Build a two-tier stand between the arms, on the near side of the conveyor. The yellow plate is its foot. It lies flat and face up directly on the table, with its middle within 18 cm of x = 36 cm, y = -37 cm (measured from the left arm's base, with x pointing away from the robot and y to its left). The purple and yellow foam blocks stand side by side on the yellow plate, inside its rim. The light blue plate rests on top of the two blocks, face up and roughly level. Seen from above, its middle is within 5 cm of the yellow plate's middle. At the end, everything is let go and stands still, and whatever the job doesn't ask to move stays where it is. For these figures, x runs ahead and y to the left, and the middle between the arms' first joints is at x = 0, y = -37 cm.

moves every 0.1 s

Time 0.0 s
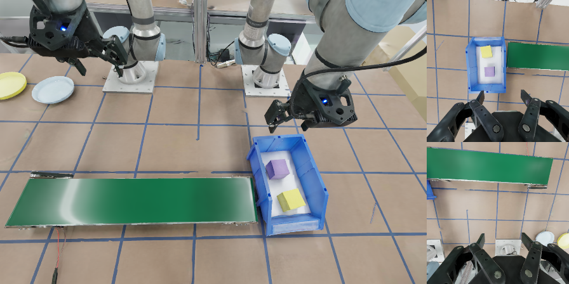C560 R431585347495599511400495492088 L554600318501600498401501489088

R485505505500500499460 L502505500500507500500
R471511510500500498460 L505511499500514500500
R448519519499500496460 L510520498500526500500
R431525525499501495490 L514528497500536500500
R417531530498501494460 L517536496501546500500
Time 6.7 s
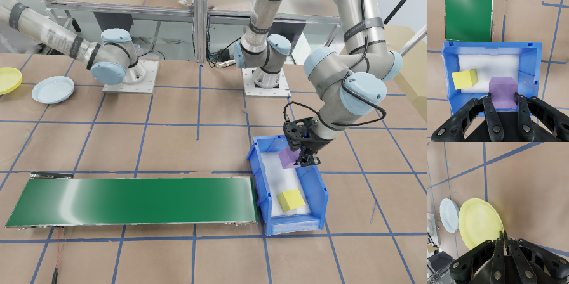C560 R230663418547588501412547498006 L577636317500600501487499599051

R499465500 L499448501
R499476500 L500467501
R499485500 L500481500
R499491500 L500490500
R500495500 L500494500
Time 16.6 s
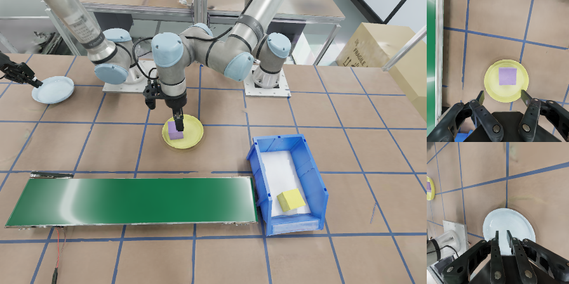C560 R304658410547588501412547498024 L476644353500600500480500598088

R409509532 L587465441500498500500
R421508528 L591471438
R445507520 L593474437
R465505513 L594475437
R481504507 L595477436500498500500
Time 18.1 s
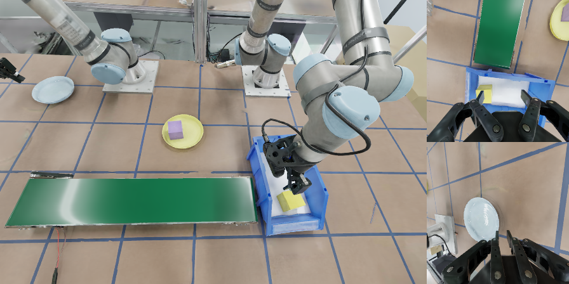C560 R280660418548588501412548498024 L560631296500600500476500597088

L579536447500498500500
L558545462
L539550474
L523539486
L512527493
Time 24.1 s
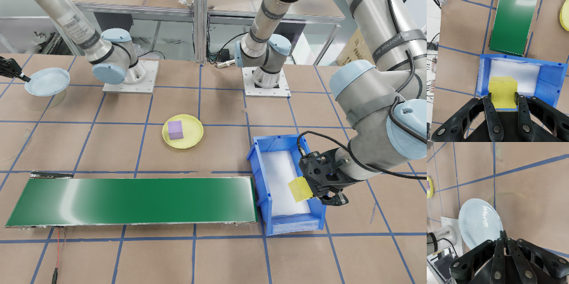C560 R295656412548588501412548498004 L573625288500600500474500596050

R579492451 L438498553
R589491446 L429498561500502500490
R595491443 L423498566
R598492441 L420498568
R599492441 L419500569500502500490
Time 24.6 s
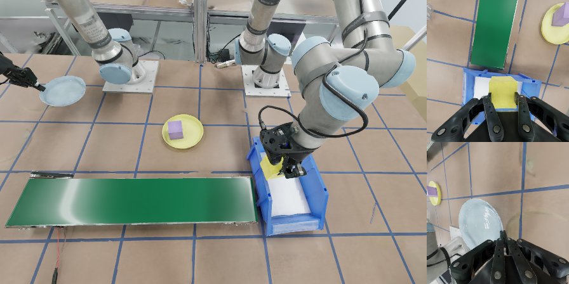C560 R321654396547588501412547498004 L552625305500600501475499597050

R600492440 L418501570
R600492440 L419506570
R600492440 L419510570499502500490
R600492440 L420516570
R600492441 L420521569499502500490
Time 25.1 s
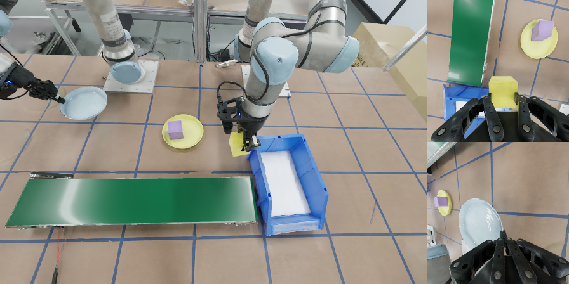C560 R351652378547588501412547498004 L527628326500600500477500597050

R599492442 L421526569
R597492443 L421529568500502500490
R586492449 L422531568
R575493456 L422532568
R553495469 L425531565500502500490
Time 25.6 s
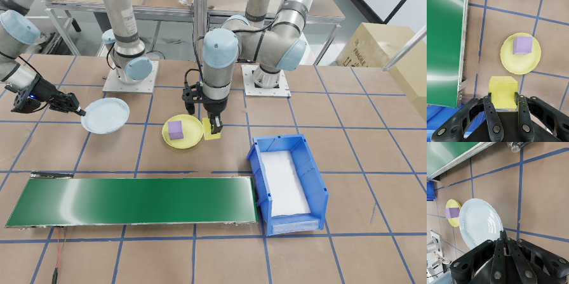C560 R378650362547588501412547498004 L503637346500600500479500598050

R534496480 L427531563
R519497489 L437527554
R510498495 L447523546
R505498497 L463516532
R502499498 L477510521
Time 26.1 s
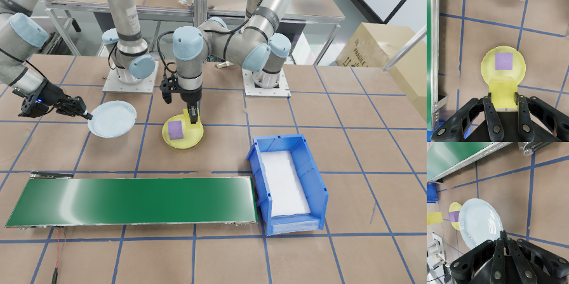C560 R385649359547588501412547498004 L485644361500600500480500598050

L488506511
L494503506
L497501502
hold
hold
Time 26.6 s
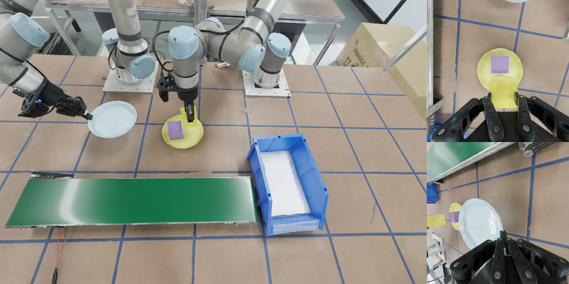C560 R385649359547588501412547498004 L483645363500600500480500598050

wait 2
L500512499500501500490
L500524498
L500542498
L501556500
L501556500
L501551500
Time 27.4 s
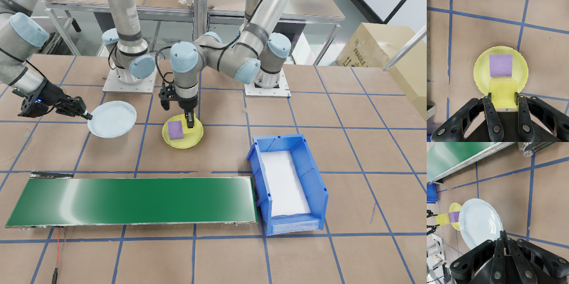C560 R385649359547588501412547498004 L482657363500600500481500598050

L501537501500501500538
L501526501500501500538
R510499501 L501515501500500500538
R519498501 L501509500500500500538
R537496502 L501492500500500500535
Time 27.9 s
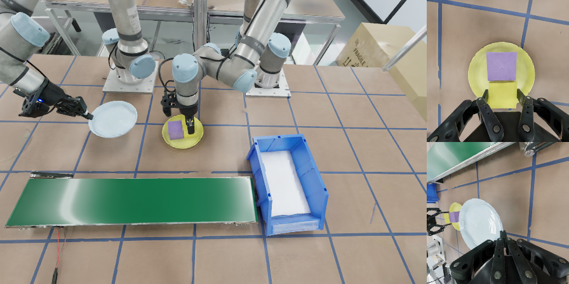C560 R387649359547588501412547498004 L482665363500600500482500598077

R552495503 L501478500500500500518
R563494503 L504452500
R569494503 L506429499
R564494503 L521413499
R557495503 L536404499
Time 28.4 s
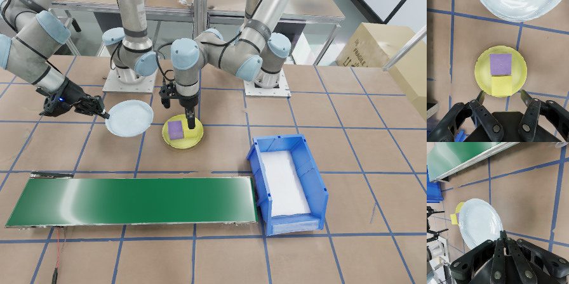C560 R404647359547588501412547498004 L484650363500600500482500598088

R540496502 L551404498
R526498502 L561408498
R515499501 L559422499
R508500501 L553435499
R504500500 L538455500
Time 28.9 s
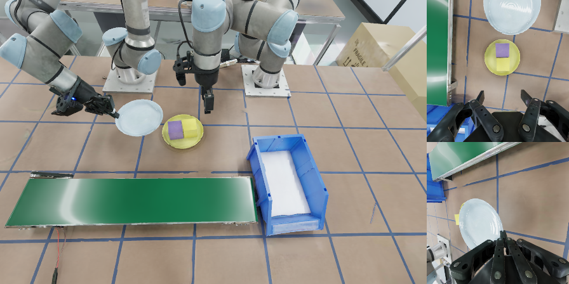C560 R412646360547588501412547498004 L500625362500600500482500598088

R502500500 L524472500
L514484500
L507492500
L504496500
L502498500
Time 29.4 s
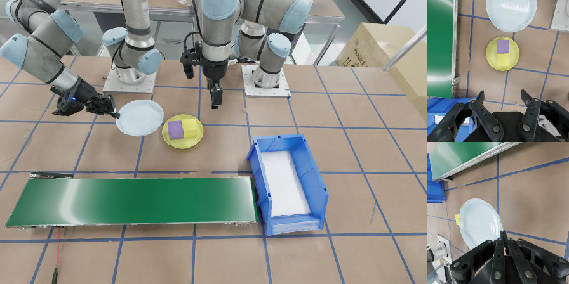C560 R412646360547588501412547498004 L504620362500600500482500598088

hold
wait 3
R510500500
R521500500
R541501500
R558501500
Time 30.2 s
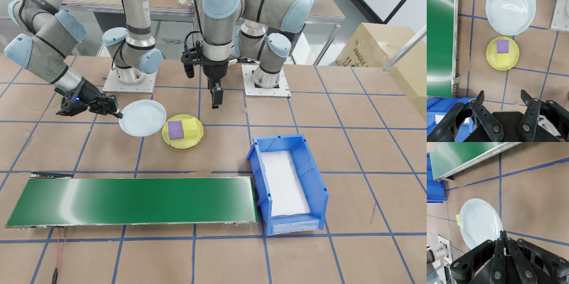C560 R417646360547588501412547498004 L505619362500600500482500598088

R575501500
R588501501
R593502501
R594503501
R576512502
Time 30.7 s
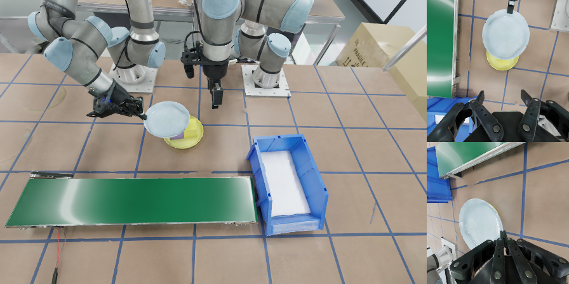C560 R441647360547588501412547498004 L504619362500600500482500598088

R558521502
R536526502
R521527502
R511521501
R506514501
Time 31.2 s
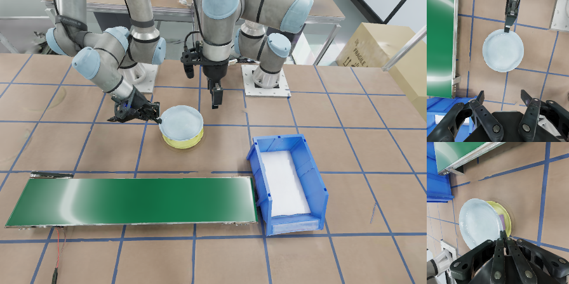C560 R453653360547588501412547498004 L504620362500600500482500598088

R502507501501500499514
R501503501501500499514
R495492501501500499514
R490482500500500500514
R479465500
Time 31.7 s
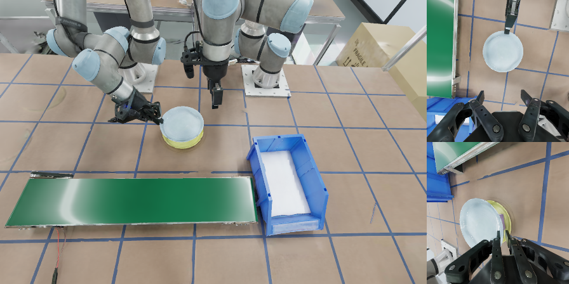C560 R452653360548588501412548498018 L504620362500600500482500598088

R469451499
R452442499
R438437499
R429438499
R425441499
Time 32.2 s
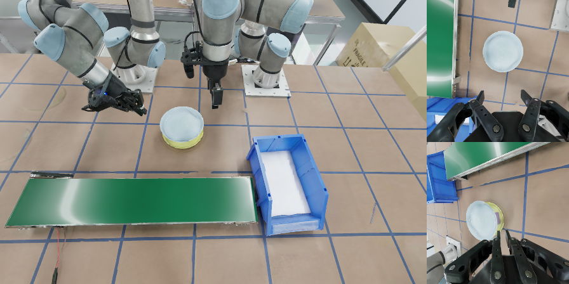C560 R437637359547588501412547498018 L504620362500600500482500598088

R433450500
R442458500
R460471501
R475482501
R486490501
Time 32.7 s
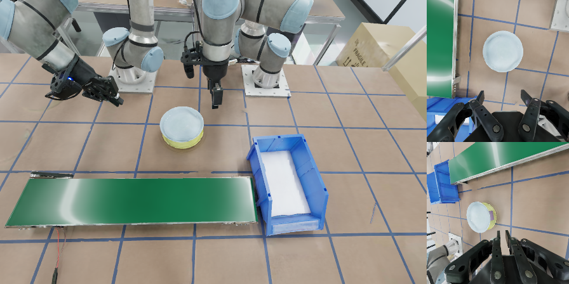C560 R422625359547588501412547498018 L504620362500600500482500598088

R493495500
R497497500
R498498500
hold
hold
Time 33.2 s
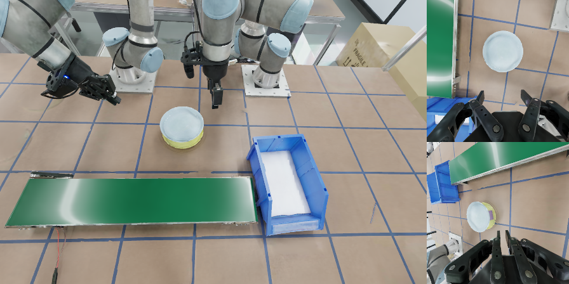C560 R420624359547588501412547498018 L504620362500600500482500598088

hold
hold
hold
hold
hold
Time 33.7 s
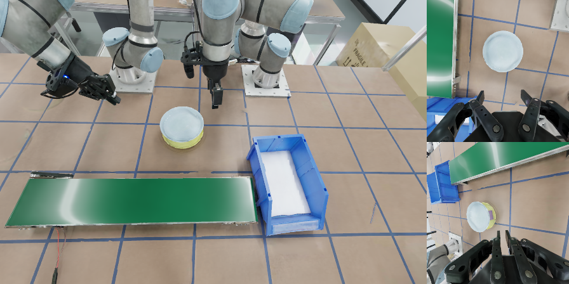C560 R420624359547588501412547498018 L504620362500600500482500598088

hold
hold
hold
hold
hold
